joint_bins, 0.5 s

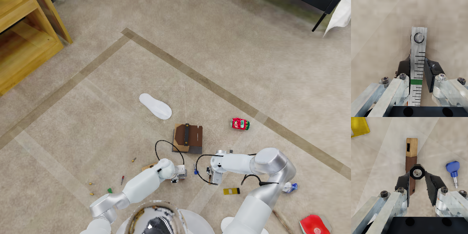R joints 26 53 -119 87 -27 12 -25, 373 -279 82, 0 1 -100, 17 99 1, 21. L joints 34 -81 31 -68 25 41 50, 369 -76 19, 3 -24 -97, -100 -4 -2, 18. Camera 80 -30 1531, 43 -2 -90, -1 -100 2

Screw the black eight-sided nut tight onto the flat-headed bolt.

128 128 128 129 128 126 128 0 135 125 118 126 140 126 132 81
